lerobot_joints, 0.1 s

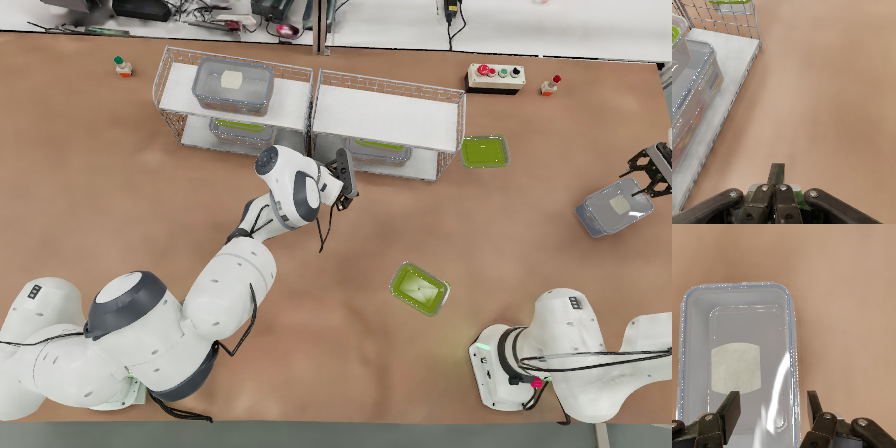R joints 98 -44 -131 -95 -25 110 -142, 473 -912 107, -9 26 -96, 90 44 4, 59. L joints 78 -52 -126 -104 -100 137 92, 420 -104 98, 10 -61 -79, -99 -15 0, 0. Camera -2 0 1176, 29 -5 -95, 1 -100 5
{"right_j1.pos": 98.1, "right_j2.pos": -43.7, "right_j3.pos": -131.4, "right_j4.pos": -95.1, "right_j5.pos": -24.7, "right_j6.pos": 109.7, "right_j7.pos": -141.8, "right_grip.pos": 67, "left_j1.pos": 77.8, "left_j2.pos": -52.1, "left_j3.pos": -125.8, "left_j4.pos": -103.6, "left_j5.pos": -100.0, "left_j6.pos": 137.0, "left_j7.pos": 91.6, "left_grip.pos": 0}

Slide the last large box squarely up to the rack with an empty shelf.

{"right_j1.pos": 103.6, "right_j2.pos": -52.0, "right_j3.pos": -135.8, "right_j4.pos": -78.2, "right_j5.pos": -27.5, "right_j6.pos": 102.5, "right_j7.pos": -146.9, "right_grip.pos": 68, "left_j1.pos": 77.8, "left_j2.pos": -52.1, "left_j3.pos": -125.8, "left_j4.pos": -103.6, "left_j5.pos": -100.0, "left_j6.pos": 137.0, "left_j7.pos": 91.6, "left_grip.pos": 0}
